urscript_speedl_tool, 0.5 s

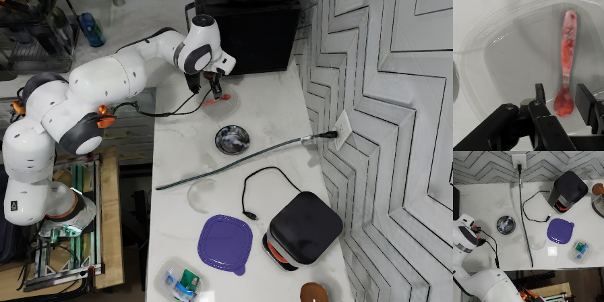R -55 931 738, 5 100 -1, -30 2 95, 35. Camera 1006, -1 89 46, 100 1 0

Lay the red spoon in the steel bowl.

speedl(in_tool([0.001, 0.001, -0.002, 0.00, -0.01, 0.02]), a=5)
rq_move(155)
